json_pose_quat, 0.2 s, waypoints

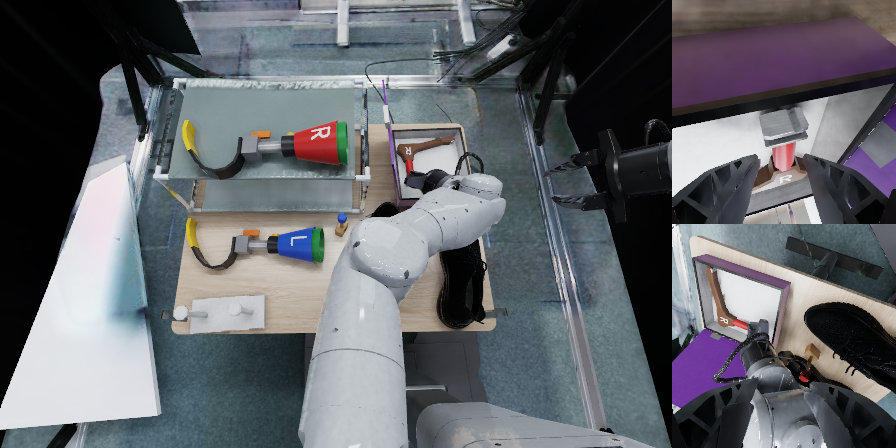R 411 -201 274, 21 48 -85, -92 -20 -33, 41. L 558 -19 43, 64 23 -74, -4 96 26, 32. Camera 165 202 792, 32 0 -95, -1 -100 0
{"right": {"position": [0.411, -0.201, 0.274], "rotation": [0.265, -0.770, 0.576, 0.065], "gripper": 0.041}, "left": {"position": [0.558, -0.019, 0.043], "rotation": [0.337, 0.027, 0.932, 0.131], "gripper": 0.032}}

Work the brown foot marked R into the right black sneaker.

{"right": {"position": [0.410, -0.201, 0.274], "rotation": [0.265, -0.770, 0.577, 0.064], "gripper": 0.042}, "left": {"position": [0.565, -0.015, 0.028], "rotation": [0.333, 0.032, 0.934, 0.129]}}
